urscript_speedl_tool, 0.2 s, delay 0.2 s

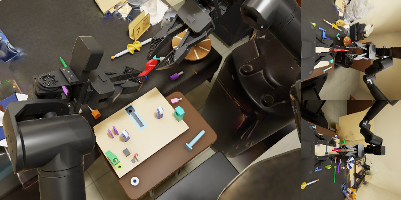R 12 512 346, -70 50 -51, -59 -1 81, 30. L -25 544 320, 69 52 50, 59 0 -81, 8. Camera 787, 0 91 42, 100 0 0

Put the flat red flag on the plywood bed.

speedl(in_tool([0.001, 0.003, -0.003, -0.01, -0.01, 0.00]), a=5) # right
rq_move(255) # right
speedl(in_tool([0.000, 0.000, 0.000, 0.00, 0.00, 0.00]), a=5) # left
rq_move(255) # left
